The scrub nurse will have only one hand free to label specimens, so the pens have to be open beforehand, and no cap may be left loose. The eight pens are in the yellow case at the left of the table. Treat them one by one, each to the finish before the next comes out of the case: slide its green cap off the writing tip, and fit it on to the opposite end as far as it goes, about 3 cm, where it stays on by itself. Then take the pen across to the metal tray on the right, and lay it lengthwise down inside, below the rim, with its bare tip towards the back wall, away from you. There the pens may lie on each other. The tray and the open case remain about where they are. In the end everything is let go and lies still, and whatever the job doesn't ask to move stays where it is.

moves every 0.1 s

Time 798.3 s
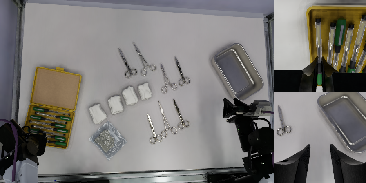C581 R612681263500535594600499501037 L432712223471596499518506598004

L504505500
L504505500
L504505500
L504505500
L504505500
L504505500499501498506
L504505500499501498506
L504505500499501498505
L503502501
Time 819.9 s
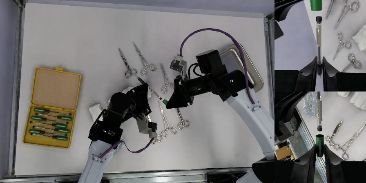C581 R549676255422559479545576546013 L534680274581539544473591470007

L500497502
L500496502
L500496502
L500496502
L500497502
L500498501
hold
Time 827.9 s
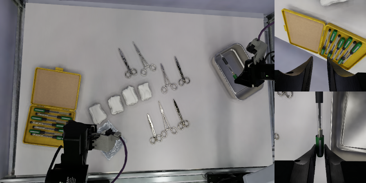C581 R623683281462590522584524548013 L466682240498586551502551414025

R546500516509501488490 L466503487494481507500
R548502517509501487490 L464505485494480507500
R542503515508501489490 L467505486493482506500
R546507516507501488490 L465508484493480507500
R548511516507500488490 L464510483493479506500
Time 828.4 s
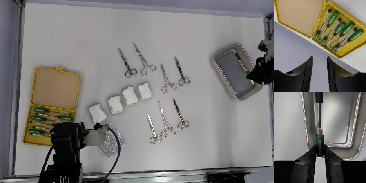C581 R636683286472591532586509550013 L455682238482585549518552416025

R542511514506500489490 L468510484494482506500
R542522514503500492490 L463511482495480506500
R541533513500501495490 L461513482496479506500
R533534510498501498490 L467511485496482505500
R525529507498501499490 L465511486498482505500
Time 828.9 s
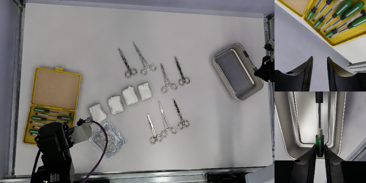C581 R648689290478591535586501551013 L442684232466584542535553423025

R515517505 L466510488499483504500
R509507506 L465510487499483504500
R507506505 L476508491506469495500
R506507503 L488507495515456486500
R506507503 L495506497523444478500
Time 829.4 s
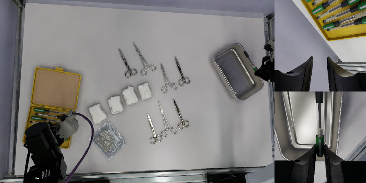C581 R649690291479591536586500551013 L434687228456583535560556443025

R506507503 L496500500529436475500
R505507502 L497496503533432474500
R504505500 L500498504534431472500
R502503499 L502501503534431471500
L503501503535431470500
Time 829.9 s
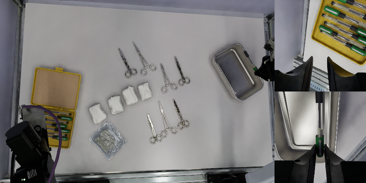C581 R651692292479591536586500550013 L432686228452582531587541527025

L503501504535431470500
L504499505535431470500
L503497506536431470500
L503496507536431471500
L503504505524450477500
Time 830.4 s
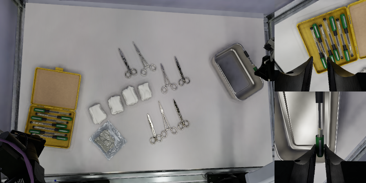C581 R651692292479591536586500550013 L432686229453584528540492591025

L504514503511469483500
L505522501500485487500
L503524499495493490500
L502522498494496493500
L501519497494498495500
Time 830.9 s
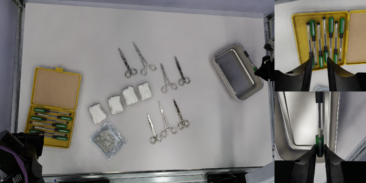C581 R651692292479591536586500550013 L433690230458588524519482596025

L501518496494499495500
L501518496493500495500
L501519495492500495500
L501516495493500496500
L501512495495500497500
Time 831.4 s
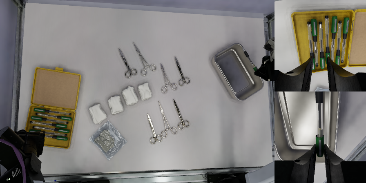C581 R651692292479591536586500550013 L433693230461590521519485597025

L501509495496500498500
L501508495496500498500
L501508494496500497500
L501508495496500497500
L501507495496500498500
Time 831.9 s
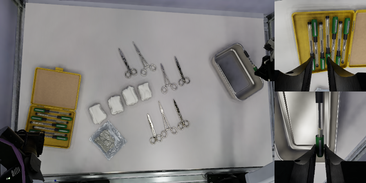C581 R651692292479591536586500550013 L432694230462590520518486597025

L502506495496500498500
L502503496497501499500
L502501497
L502501497
L501500498
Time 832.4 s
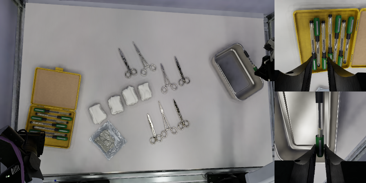C581 R651692292479591536586500550013 L433696229463591518518488598025

hold
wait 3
L499499501
L499499501
L499499501
L499499501
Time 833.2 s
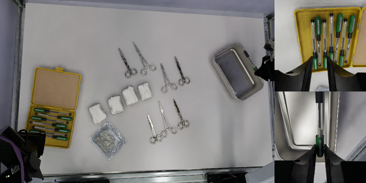C581 R651692292479591536586500550013 L433696229464591518518488598025

L499499501
L499499501
L499499501
L499499501
L498499501
L499499501
L499506501498499499500
L499512501496500497500
L499517501495499496500
L499515502496499497500
L498510504498500498500
L498507505499500499500
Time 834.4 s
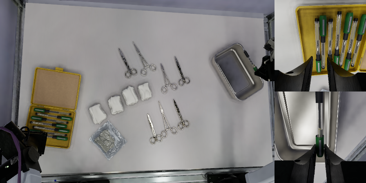C581 R651692292479591536586500550013 L434702227468594510517495598025

L497507504499499499500
L498507504499500499500
L497507504499499498500
L497504504
L498501505
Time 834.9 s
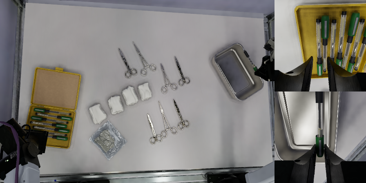C581 R651692292479591536586500550013 L434706227471595506517499598025

L498498505
L497496505
L498497505
L498497505
L498497504
L499498503
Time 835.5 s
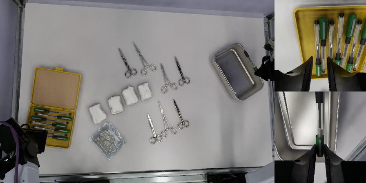C581 R651692292479591536586500550013 L433705228470595507517498598025

L500499502
hold
hold
hold
R500515498499501500490 L502508498498500498490
R499528497 L503514496495500496490
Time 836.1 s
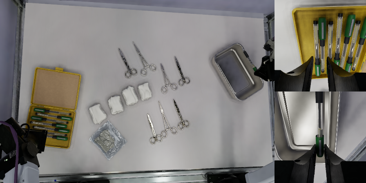C581 R651694291479591535586501550013 L433706228471595507518498598020

R499529497 L504516495494500496492
R501526501 L505517493493500496500
R504519507503500499490 L504513494495500497500
R504520508503500499490 L504512494495500497500
R503519506 L504511494495500497500
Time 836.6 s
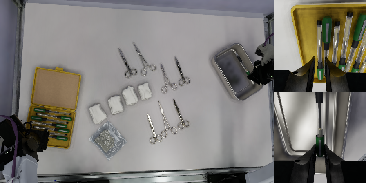C581 R650703289479592534587502550013 L435711227476597501518503598016

R501520505 L504511494495500497500
R501520503 L504509494496500497500
R501520503 L504508494496500498500
R501521502 L503508495496500498500
R500522501 L503508494496500498500
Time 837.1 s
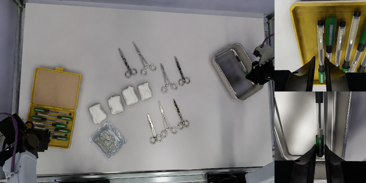C581 R651706290479591536587500550013 L435714226478598497518506598016

R500522501 L503506495497500498500
R500521501 L503504495
R501518501 L503504495
R500516500 L503504495
R500514499 L503504495
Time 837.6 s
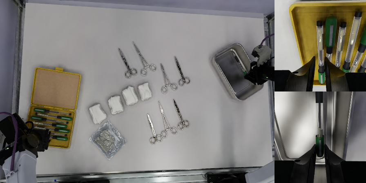C581 R651708290480591536587500550013 L436714226479598497518507598015

R500514499 L503504495
R500513499 L503504495
R500513499 L503504495
R500512499 L503504495
R500508499 L503504495
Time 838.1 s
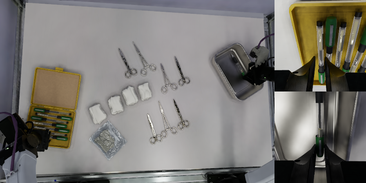C581 R651711290479592534587501550013 L436714226479598497518507598015

R500502500 L503504495
L503504495
L503504495
R500500501500500500514 L503504495498500499484
R500500501500500500509 L503504495498500499484
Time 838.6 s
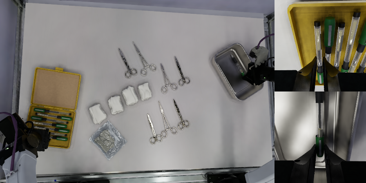C581 R650711290479592534587501550018 L436714226479598498518506598008

R500500501500500500508 L503504493497500499491
L503504493496500499493
L503504493496500499493
L503504493497500499493
R496477499 L507481495497500499493
R492455498 L511458498497500499493
R480437494498501503500 L523440506501506497493
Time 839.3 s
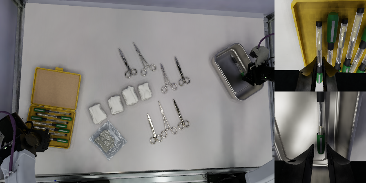C581 R650710289479592533587502550022 L436713225481598495518508598007

R469423491497501506500 L531428517508512496493
R470434490498501506514 L529445513508511496493
R457437483495501510514 L540457513509514493493
R448443477492501514511 L548465516509516491493
R442449475491500516500 L554468522512518491493
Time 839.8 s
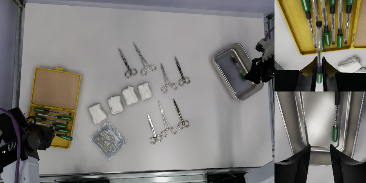C581 R640692288473592527587511548035 L447694233486599508532497595007

R439453475492499516500 L551466528516517493493
R441458474492499516500 L545469526516514494493
R457463479495500513500 L532476519513509495493
R458463481496500512500 L532478522514507495493
R456463482497500512500 L533479526516507495493
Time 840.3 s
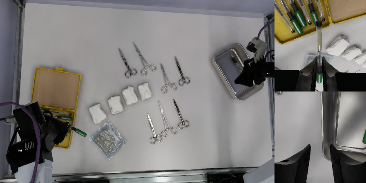C581 R625686282462591516584527547035 L461689241495598520546484587007

R448462480496499513500 L540477531519508495493
R456464484498499512500 L532479526517507496493
R455465483498498512500 L532481526518505495493
R455466483497498513500 L534484526518505494493
R449466481496498514500 L542485529519506493493
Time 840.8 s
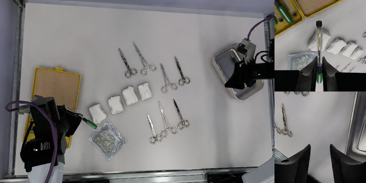C581 R611683277453588508580539545035 L472685250501594535553470579007

R457467483498498512500 L535487523516505494493
R455468482498497513500 L535486525517504493493
R455469481497497513500 L536485527519503492493
R450469478496497514500 L544485530521504491493
R457472480496497512500 L537484524518503492493
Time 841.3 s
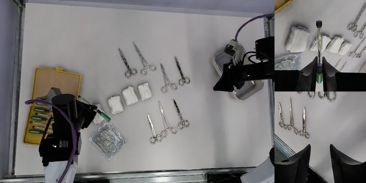C581 R598680274445584502575548546035 L483685257508588546556458571007

R456473479496496513500 L537481526519502491493
R456474477495497514500 L538480528520501490493
R452475476495496515500 L546481530521501489493
R459477478496496513500 L538482524518501490493
R456476480497496513500 L537482526517499489493
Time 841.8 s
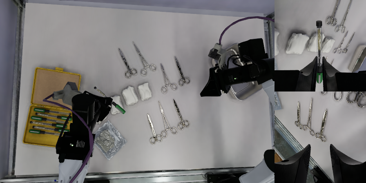C581 R583678267437577492567559545035 L498683265517578561554441560007

R455476481497496513500 L538484526517498489493
R451477480497496514500 L546486527517499488493
R459478482498496513500 L539487521515499490493
R458481482498496513500 L537483521516498488493
R458482484498496514500 L538481521516496487493
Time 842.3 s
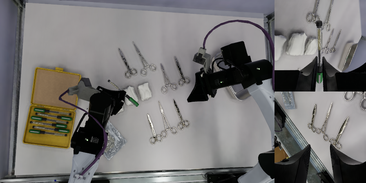C581 R570678262432572485560566545035 L510683271524569568548431554007

R454483483498495514500 L544481520517497486493
R459483484498496513500 L539483517514498488493
R463486485498497512500 L533482511513497489493
R470490488498498510500 L527480507512496489493
R474491490499499509500 L526480502512496490493
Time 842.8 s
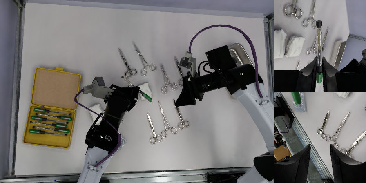C581 R558679258427565480552572545035 L523682275530559575540421546007

R475489491500499508500 L523484501510497491493
R478489491499498508500 L519485501509497492493
R481487492499498507500 L515485502508497493493
R484487493500499507500 L514485501508498493493
R485489492499499506500 L514486501507498494493
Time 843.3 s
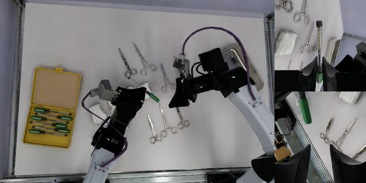C581 R552680257426564480551574545035 L529682274531554579535417543007

R484490492499498506500 L514487500507499494493
R484490491499498506500 L514488499506499494493
R487489492499498506500 L511487500506499495493
R490489492499498506500 L508487500506499495493
R493489492499499506500 L506487501505499496493
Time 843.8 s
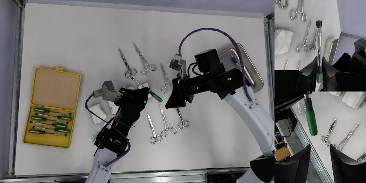C581 R550680256425563480550574546035 L531681274532551580533415542007

R494489492498499505500 L505488501505499496493
R495489492498499505500 L505489500505500497493
R494486493499498505500 L505489500505500497493
R495487494500498505500 L505490500504500497493
R496488495500498504500 L503491500503500498493
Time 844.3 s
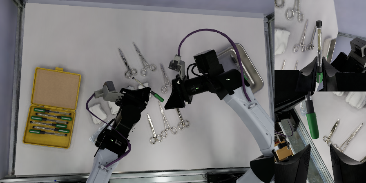C581 R549680255423560478547576544035 L533680274532549581531413539007

R498490496 L501493501
R500492498 L500495500
R501494499 L500496500
R501495499 L500497499
R501498500 L500497499
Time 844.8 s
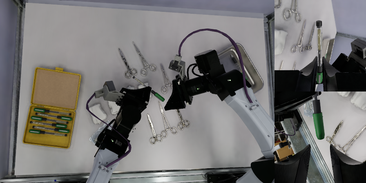C581 R548677255422558477545577545035 L533679275533547582530413538007

L500498499
L500498499
L500498499
hold
hold
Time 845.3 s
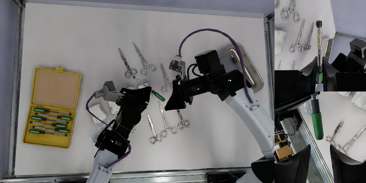C581 R548677254422558477545577545035 L533678275533546582530412538007

hold
L499502500
L499502500
L499502499
L499502499
L500502500
R501502501
R501502500
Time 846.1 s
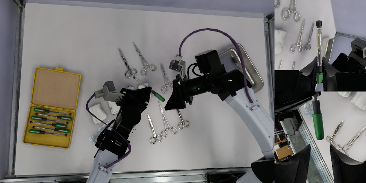C581 R548677255422558478544577546035 L533678275533547582530412538007

R501502500
R501502500
R501502500
R501502500 L508500495500502500493
R501502500 L515500489500505500493
R501502500500501499495 L522500484500507500493
R501502500500501499495 L525500482500508500493
R501502500500501499487 L517500488500505500493
R501502499499501499491 L509500493
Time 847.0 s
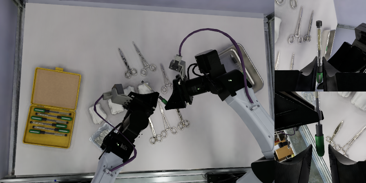C581 R548677255422558478545577546026 L540678270539547579533413536007

R501502499499501499493 L502500498
R501502499
R501502499
hold
R500499500500500500478
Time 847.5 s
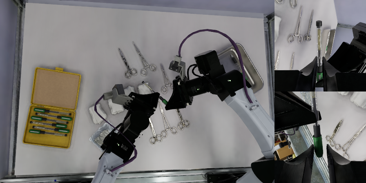C581 R548678254423559477546577544019 L540678269539547579533413536007

R499498501501500500478
R500498502501500500485
R500498502502500500486
R500498502502500500486
R500498502
R500499502 L493499506501497500493
R500498502 L485499512501494500493
R500498502 L475499519501491500493
R500499502 L469499523501490500493
R500499502 L468499523501489500493
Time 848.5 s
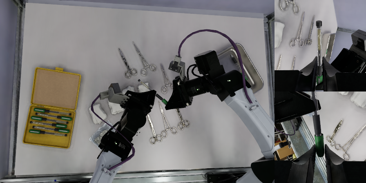C581 R548678254423560477546577544015 L536679272535547581532413538007

R500498501 L471499520501491500493
R499497500 L477499515500493500493
R499496499 L480499513500495499493
R499496499 L485499510498503497493
R499496499 L492499505497511495493
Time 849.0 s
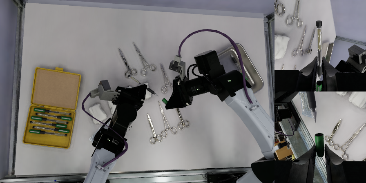C581 R548678254423560478547576545015 L528679277530548582528413540007

R499497499 L497499502495518493493
R499498499 L502499500494522492493
L506500499494525492493
L509500500494527492493
L509501499494528492493
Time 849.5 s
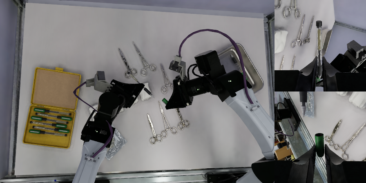C581 R548678254423560478547576546015 L527678277549548572526412540007

L508500498494528492493
L506500497511531508493
L505500496529534524493
L504500496545536536493
L501501499553537542493
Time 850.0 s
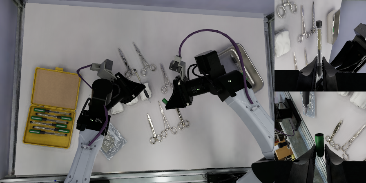C581 R548677254423560478546576546015 L529679276566547559551415512007

L499500501558537545493
L500497501561538546493
L500493503563538547493
L499490506565537547493
L497490509565536547493
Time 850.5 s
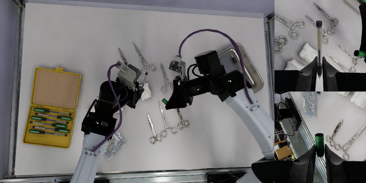C581 R548677254423559478546576545015 L530680274568544559573467440007

L496492509565535547493
L495495508564535548493
L494499506564534548493
L495499506564534548493
L496497507565535547493
